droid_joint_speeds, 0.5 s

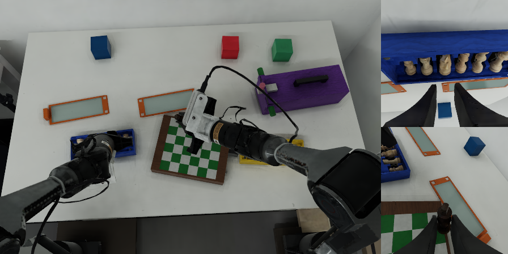R joints 37 103 -44 -33 -25 -1, 325 12 89, 52 66 -55, 86 -40 33, 15. L joints -33 88 -31 62 26 87, 292 217 58, 56 13 -82, -11 99 8, 20. Camera 0 -1 853, 37 -1 -93, -3 -100 0

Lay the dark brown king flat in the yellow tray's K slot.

[-0.08, -0.27, 0.15, -0.35, 0.33, -0.33, 1.00, 0.00, 0.00, 0.00, 0.00, 0.00, 0.00, 0.78]
